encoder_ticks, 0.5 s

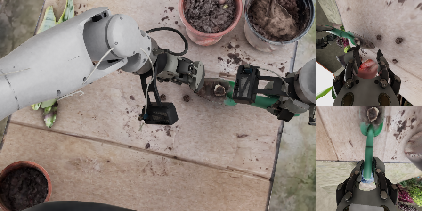R joints 1 -55 -25 -71 -27 -47 37, 453 -184 68, -7 24 -97, 100 2 -7, 23. L joints 29 -71 -12 -59 155 -17 43, 464 -7 50, 5 -64 -77, -7 77 -64, 45. Camera 202 -6 1024, 19 5 -98, 25 -97 0
2059,1423,1764,1240,1741,1517,2468,23,2377,1237,1906,1378,3806,1859,2539,45

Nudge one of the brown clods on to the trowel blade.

2090,1472,1716,1160,1736,1551,2451,0,2375,1256,1944,1343,3800,1887,2542,45
